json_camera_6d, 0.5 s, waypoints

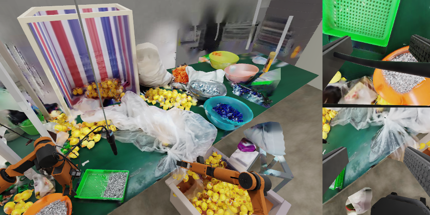R 112 283 758, -48 17 86, 84 37 40, 72. L -405 375 734, 0 77 64, 19 63 -76, 73. Base. Head 0 39. Camera 874, 1 -77 -64
{"right": {"position": [0.112, 0.283, 0.758], "rotation": [0.249, -0.916, 0.315, 0.842, 0.366, 0.398], "gripper": 0.072}, "left": {"position": [-0.405, 0.375, 0.734], "rotation": [0.983, -0.117, 0.144, 0.185, 0.625, -0.758], "gripper": 0.073}, "base": [0.000, 0.000, 0.000], "head": [0.000, 0.685]}

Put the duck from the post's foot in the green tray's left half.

{"right": {"position": [0.112, 0.283, 0.758], "rotation": [0.248, -0.916, 0.315, 0.842, 0.365, 0.397], "gripper": 0.072}, "left": {"position": [-0.405, 0.375, 0.734], "rotation": [0.983, -0.117, 0.144, 0.185, 0.626, -0.758], "gripper": 0.073}, "base": [0.024, 0.004, -0.024], "head": [0.000, 0.685]}
